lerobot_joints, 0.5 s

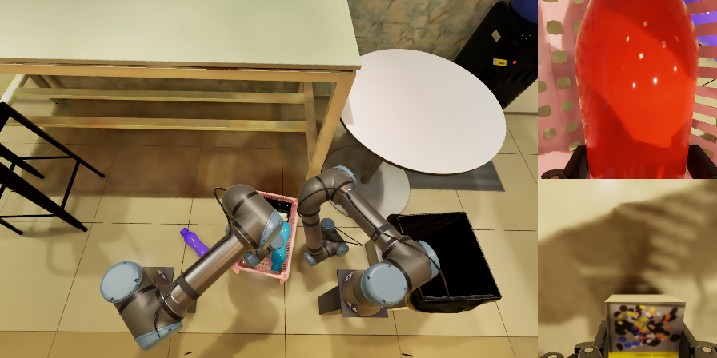R joints -62 -196 -102 15 95 17, 290 -363 42, -20 -4 -98, 18 -98 0, 54. L joints -137 -173 -101 -2 121 146, 325 42 214, 30 42 -85, 17 86 49, 82. Camera -124 -24 1691, 48 -2 -88, 1 -100 2
{"right_j1.pos": -62.4, "right_j2.pos": -195.9, "right_j3.pos": -101.8, "right_j4.pos": 15.2, "right_j5.pos": 94.8, "right_j6.pos": 16.6, "right_grip.pos": 62, "left_j1.pos": -136.9, "left_j2.pos": -172.7, "left_j3.pos": -101.2, "left_j4.pos": -1.5, "left_j5.pos": 120.6, "left_j6.pos": 146.4, "left_grip.pos": 93}

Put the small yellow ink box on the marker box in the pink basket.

{"right_j1.pos": -60.3, "right_j2.pos": -183.1, "right_j3.pos": -116.1, "right_j4.pos": 16.4, "right_j5.pos": 93.6, "right_j6.pos": 11.5, "right_grip.pos": 16, "left_j1.pos": -139.0, "left_j2.pos": -162.5, "left_j3.pos": -108.0, "left_j4.pos": -6.8, "left_j5.pos": 119.2, "left_j6.pos": 141.8, "left_grip.pos": 93}
